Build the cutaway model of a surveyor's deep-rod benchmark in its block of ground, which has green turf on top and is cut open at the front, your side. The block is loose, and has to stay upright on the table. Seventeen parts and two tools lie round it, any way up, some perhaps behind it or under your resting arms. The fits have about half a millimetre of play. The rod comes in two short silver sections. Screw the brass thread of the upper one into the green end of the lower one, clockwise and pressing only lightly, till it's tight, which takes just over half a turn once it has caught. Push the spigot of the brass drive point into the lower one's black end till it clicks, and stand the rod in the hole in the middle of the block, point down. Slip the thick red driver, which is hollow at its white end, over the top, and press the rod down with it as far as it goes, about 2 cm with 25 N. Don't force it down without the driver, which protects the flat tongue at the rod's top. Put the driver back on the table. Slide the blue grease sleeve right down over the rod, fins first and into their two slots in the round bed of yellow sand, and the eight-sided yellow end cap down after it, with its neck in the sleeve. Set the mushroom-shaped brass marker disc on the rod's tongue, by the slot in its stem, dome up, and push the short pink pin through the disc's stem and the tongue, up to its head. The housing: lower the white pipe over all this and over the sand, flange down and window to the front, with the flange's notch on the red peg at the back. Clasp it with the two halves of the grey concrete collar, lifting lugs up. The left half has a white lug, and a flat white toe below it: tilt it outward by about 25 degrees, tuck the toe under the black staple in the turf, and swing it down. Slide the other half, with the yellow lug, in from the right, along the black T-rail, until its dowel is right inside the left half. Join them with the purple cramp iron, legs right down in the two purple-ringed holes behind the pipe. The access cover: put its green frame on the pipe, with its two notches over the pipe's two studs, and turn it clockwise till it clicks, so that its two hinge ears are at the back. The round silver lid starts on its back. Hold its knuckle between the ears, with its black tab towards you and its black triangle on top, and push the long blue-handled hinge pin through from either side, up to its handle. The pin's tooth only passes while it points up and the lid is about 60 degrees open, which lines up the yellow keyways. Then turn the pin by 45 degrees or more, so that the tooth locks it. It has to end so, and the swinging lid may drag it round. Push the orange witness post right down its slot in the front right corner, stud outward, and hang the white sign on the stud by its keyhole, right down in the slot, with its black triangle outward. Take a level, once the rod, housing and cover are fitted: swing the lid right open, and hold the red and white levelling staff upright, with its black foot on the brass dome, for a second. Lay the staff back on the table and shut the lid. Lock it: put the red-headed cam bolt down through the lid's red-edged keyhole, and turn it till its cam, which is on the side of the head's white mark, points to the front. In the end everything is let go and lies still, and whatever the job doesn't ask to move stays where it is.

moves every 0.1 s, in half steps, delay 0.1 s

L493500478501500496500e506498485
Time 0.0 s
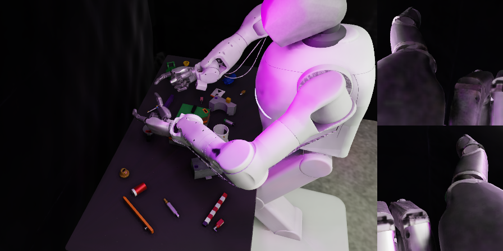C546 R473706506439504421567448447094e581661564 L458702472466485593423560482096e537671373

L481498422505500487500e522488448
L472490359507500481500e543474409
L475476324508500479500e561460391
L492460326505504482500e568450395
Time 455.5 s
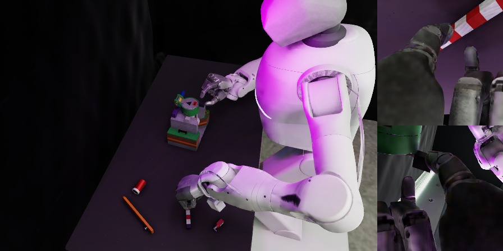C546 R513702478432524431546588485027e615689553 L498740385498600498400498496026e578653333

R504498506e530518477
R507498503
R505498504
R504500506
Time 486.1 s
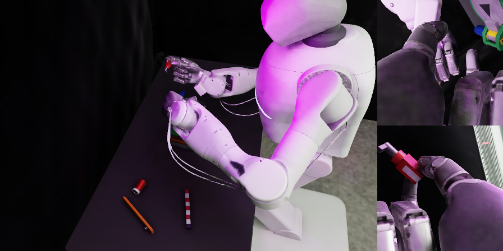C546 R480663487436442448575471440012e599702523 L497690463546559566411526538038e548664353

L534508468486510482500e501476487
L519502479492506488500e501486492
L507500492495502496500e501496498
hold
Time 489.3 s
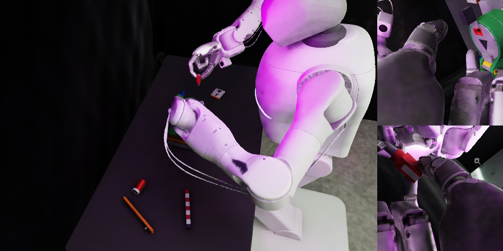C546 R507669470482546413598499479012e587641573 L504691457557559557418540540038e548660350

R475640499547520488490e428482464
R485608507539514493490e443482470
R494544504516506498490e475492486
R497506501
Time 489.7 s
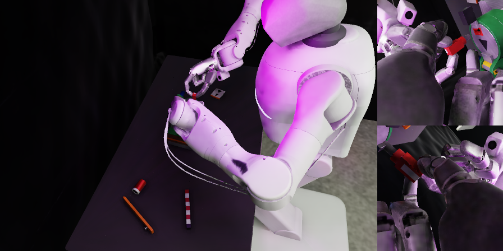C546 R503691471477567430595500468012e578638568 L504691457557559557418540540038e548660350

hold
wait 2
R498506499497500501490
R498512499
R500514500496502500490
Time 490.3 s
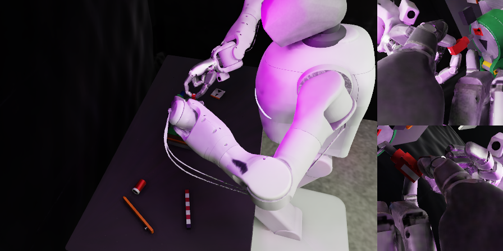C546 R503692471476567430595500468012e577638568 L504691457557559557418540540038e548660350

R500510500
R501508498
R499506497e490488494
R500508500e490486494
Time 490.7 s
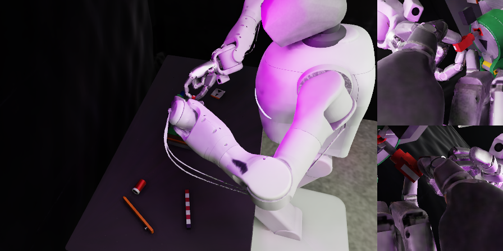C546 R503695471475566429594499467012e577640567 L504691457557559557418540540038e548660350

R500506500
R501506503492500503490
R501502503487500506490
R502504507485500505490
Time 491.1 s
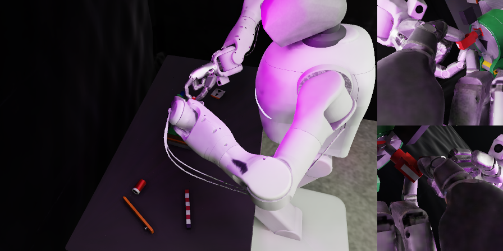C546 R503696471474563426594500467012e576640567 L504691457557559557418540540038e548660350

R502502507483500504490
R502504507485500505490
R500504504487500506490
R500506504488500504490
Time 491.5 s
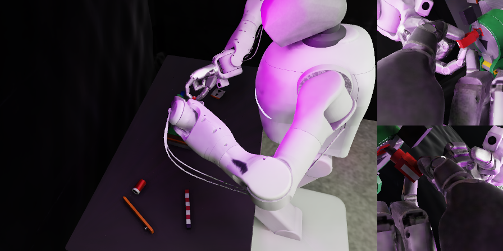C546 R503697472472553420594500467012e579644568 L504691457557559557418540540038e548660350

R502506505486500503490
R500506504493500502490
R499506502
R500506500e506516500
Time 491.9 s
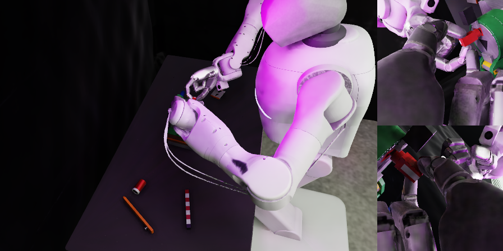C546 R504698473471547417594500467012e581647569 L504691457557559557418540540038e548660350

R500506500e508518501
R500504500
hold
hold
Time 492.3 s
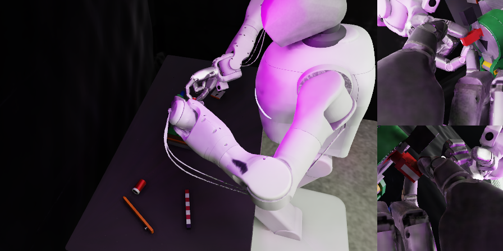C546 R503698473471547416595500467012e581649568 L504691457557559557418540540038e548660350

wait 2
R500502500500508500490
R500502500500516500490
R500502500501524498490
R500502500501528498490
R500502500499524497490e498524493
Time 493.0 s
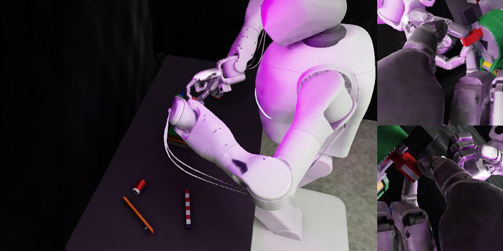C546 R503698473460547421589500455012e580650567 L504691457557559557418540540038e548660350

R500502500499518497490e503528493
R502502501500510500514
R502502501500502500506
R500502500500500500509
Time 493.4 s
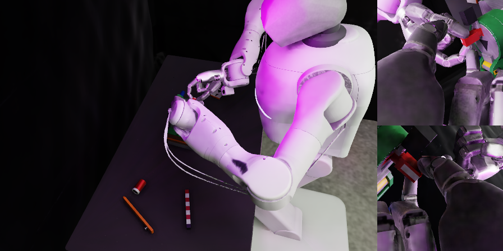C546 R503698473452547426584499445014e580654566 L504691457557559557418540540038e548660350

R500498500500500500505e516520502
Re520524503
hold
R503488503500500500520
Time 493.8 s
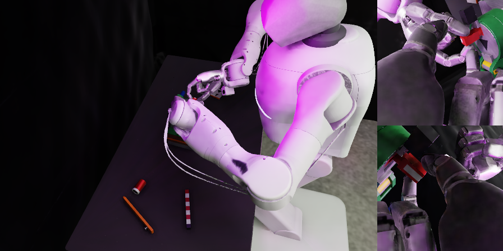C546 R503699473452548426583499445019e582656567 L504691457557559557418540540038e548660350

R507478509499500502520
R507476515500500500510e533508515
R508476514e535510515
R505488510
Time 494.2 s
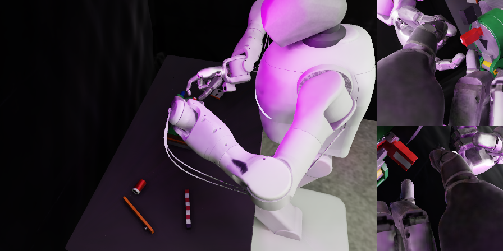C546 R505694475452547426584499445037e584655568 L504691457557559557418540540038e548660350

R500496504
hold
hold
hold
R499496504507496505500e507500503
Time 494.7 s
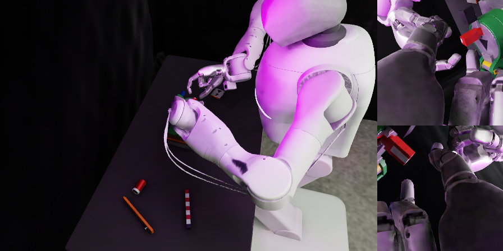C546 R505693475452547426584499445037e586654569 L504691457557559557418540540038e548660350

R498490510521484519500e509482510
R502488518538468534500e514464518
R510498530553456540500e524452522
R520514544565448538500e531446525
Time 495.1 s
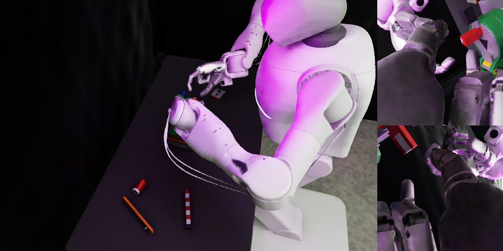C546 R506692478456554428590524464037e589650572 L504691457557559557418540540038e548660350

R530532561570448531500e536446522
R535548576568452519500e540452519
R537552583560460510500e539462515
R531546576548472503500e532472510
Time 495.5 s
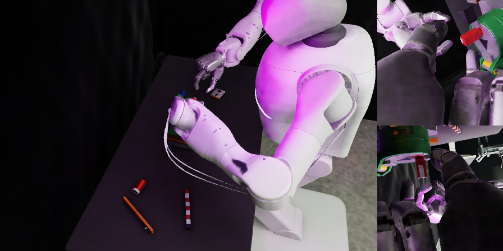C546 R513700491468579447587547517037e595639576 L504691457557559557418540540038e548660350

R519528550530484501500e521484506
R507510520511494500500e510496502
R500502504
hold
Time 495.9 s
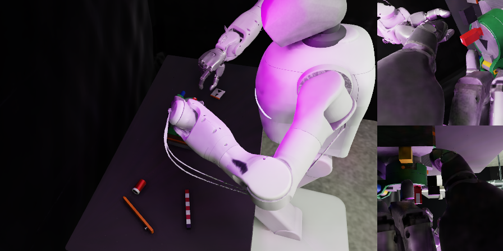C546 R516704500473587458583543535037e599635577 L504691457557559557418540540038e548660350

hold
hold
L506494519490510515500e484498513
L511476549469524548500e453488538
L507466554465524557500e449482545
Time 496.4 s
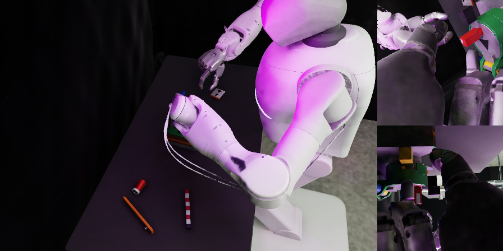C546 R516704500473587459584543535037e599635577 L504690460553569549416534542038e546659352

L502478529485512528500e474488522
L500496506498502506500
hold
hold
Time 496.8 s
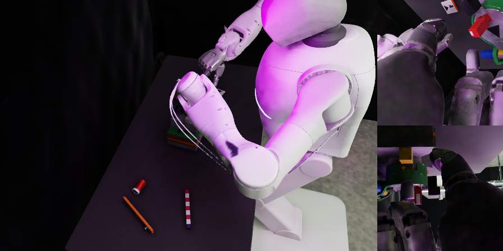C546 R516704500473587459584543535037e600636577 L505687465542583537414523546038e540657357

hold
L499504504498502506500e496500505
L496516516490506520500e488498515
L494524528485512535500e477496526
L492524533482514542500e473494531
L492516533485512539500e476492529
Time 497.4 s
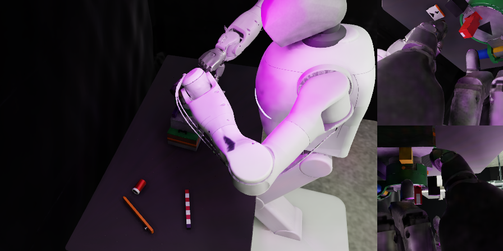C546 R516704500473587459584543535037e600636577 L503691469527592527414511549038e537657360

L495506524492508527500e484494520
L498502510498504510500e495498509
hold
hold
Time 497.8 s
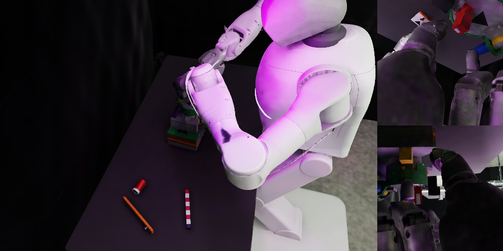C546 R516704500473587459584543535037e600636577 L502692473513597521415500553038e534656364

hold
hold
L502504501497500501484
L503510503497500501484
L503508503498500499494
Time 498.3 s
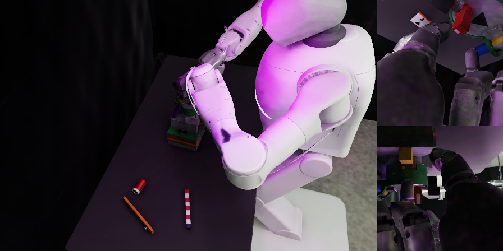C546 R516704500473587459584543535037e600636577 L503693473513597521415500553027e534656364

L501508503
L502508501
L502508501
L501508503
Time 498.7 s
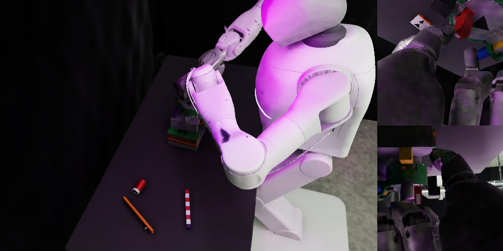C546 R516704500473587459584543535037e600636577 L503694473513597520415501553023e534656364

L501508503
L501508503
L502506501
L502506501
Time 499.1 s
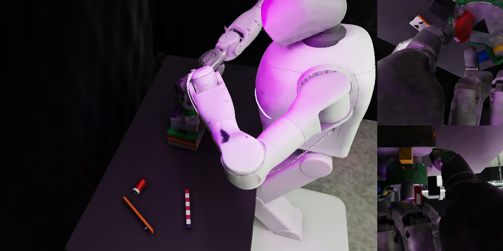C546 R516704500473587459584543535037e600636577 L503696474513597520415501553023e534657365

L501506503
L501506503
L501508503
L502508501
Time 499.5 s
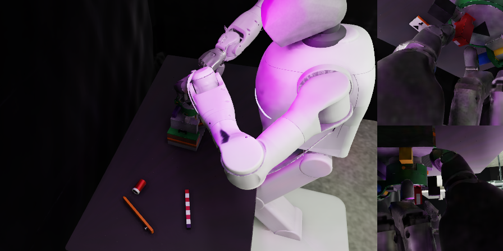C546 R516704500473587459584543535037e600636577 L503697474513597520415501553023e534657365

L502508501
L501508503
L499504502498500499494
L500500500498500499494
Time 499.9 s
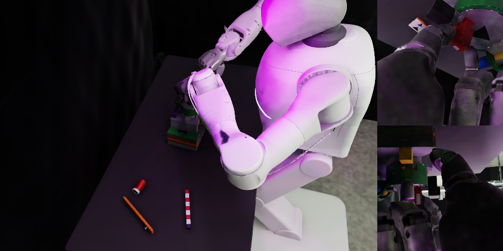C546 R516704500473587459584543535037e600636577 L504699474513597520415501553022e534658365

L500500500500500500495
hold
L500500500500500500485
L500500500500500500486
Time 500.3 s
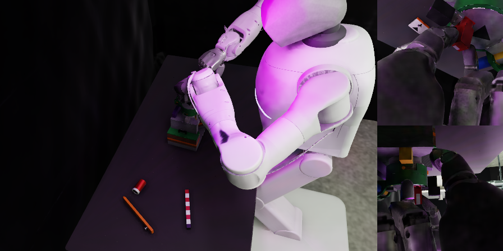C546 R516704500473587459584543535037e600636577 L504699474513597520415501553014e534658366

L500500500500500500491
L500500500500500500491
L500500500500500500491
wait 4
L500500500500510500491
L501500498500520500491
L501500498500530500491
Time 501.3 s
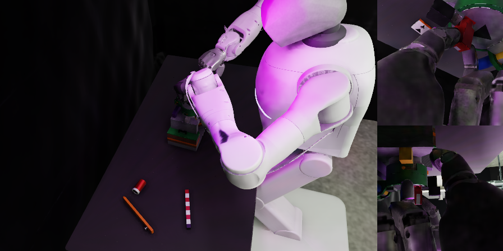C546 R516704500473587459584543535037e600636577 L504699474515597519419501559012e533657366

L501500498500536500491
L500500500500538500491
L500500500502538501491
L500500500502538501491
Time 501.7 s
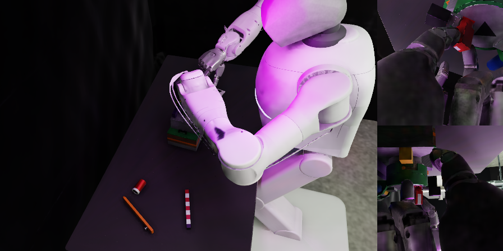C546 R516704500473587459584543535037e600636577 L504699474519597515437500577012e532654367

L500500500500538500491
L500500500500538500491
L500500500500536500491
L500500500500530500491
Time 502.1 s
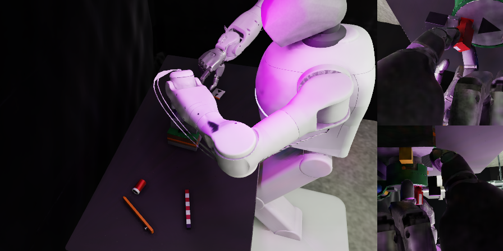C546 R516704500473587459584543535037e600636577 L504699474523597509464500593012e528651372

L500500500499524502491
L499500502499514502514e491482512
L499500502500504500507e496484505
hold
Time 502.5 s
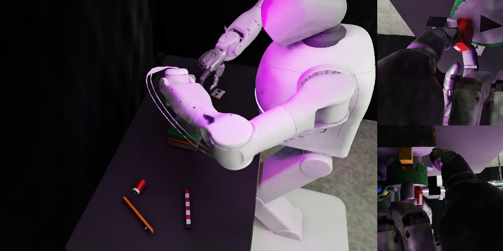C546 R516704500473587459584543535037e600636577 L504699474524597506475500597015e526649375

hold
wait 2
L500500500500500500505
L500500500500500500505
hold
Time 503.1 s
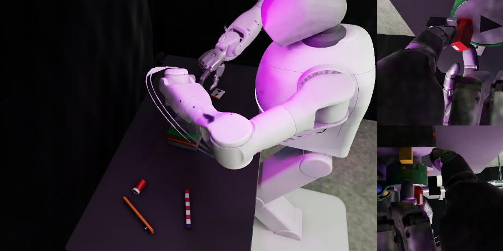C546 R516704500473587459584543535037e600636577 L504699474524597506475500597018e526648375

hold
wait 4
L500486500500496500500
L500474500498492499500
L498482499e498474495
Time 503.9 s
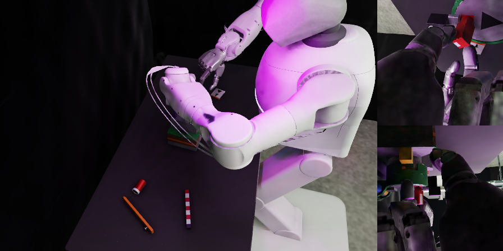C546 R516704500473587459584543535037e600636577 L504697474524597506473500596019e526647375

L500484500500502506500e496468499
L499476497498508510500
L499484497500506506500
L500488500497502507500
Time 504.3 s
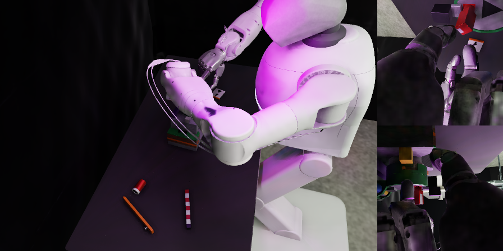C546 R516704500473587459584543535037e600636577 L504693474520598506474500597019e526642374

L500482500495500513500
L500474500496500516500
L501472498496500516500e503464493
L501472498496500516500e502460494
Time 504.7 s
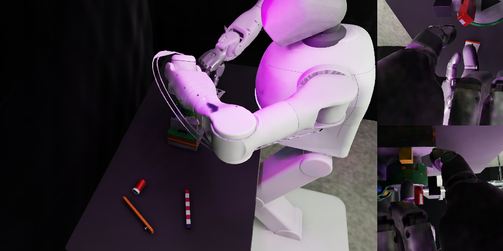C546 R516704500473587459584543535037e600636577 L504688474511599503475500597019e526639374

L500472500496500516500
L500484500497500507500
L501484498496500511500
L503476499495500519500
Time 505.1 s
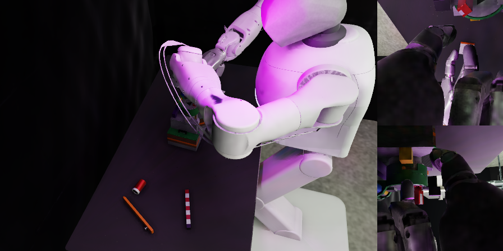C546 R516704500473587459584543535037e600636577 L505683474501600500475500597019e526633373

L502472501496500522500
L502484501497498514500
L504500500495498519500e502478501
L506508500491500529500e501476503
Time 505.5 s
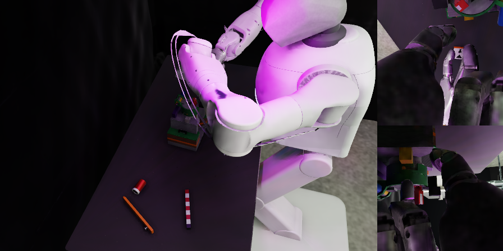C546 R516704500473587459584543535037e600636577 L505680475486599496474500597019e527630373

L504516501493502525500
L504524501495500518500
L504524500495500513500
L503522499496500511500
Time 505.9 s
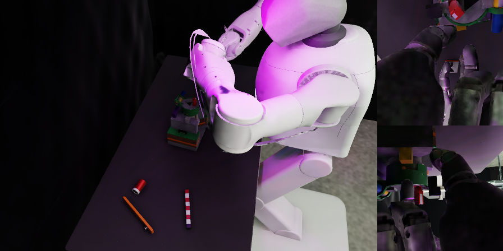C546 R516704500473587459584543535037e600636577 L506683475472596493474500597019e527628373

L502520501498500512500
L503516499496500509500
L503514499497500507500
L502514501498500506500
